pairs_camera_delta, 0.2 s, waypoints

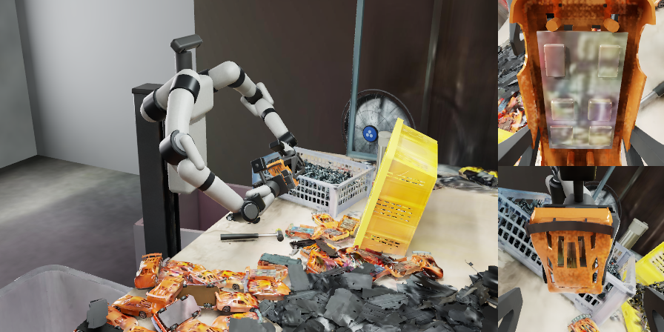R 103 44 1792, 33 -33 88, 81 -37 -45, 86. L 133 45 1865, -18 61 -77, -81 35 46, 59. Camera 864, 0 -94 -34

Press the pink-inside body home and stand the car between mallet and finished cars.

R: position x=+0 y=+0 z=+0 rotation rx=-0.3 ry=+0.0 rz=+0.2 grip=+1 | L: position x=+5 y=-1 z=-4 rotation rx=-1.0 ry=+0.1 rz=-0.9 grip=-14
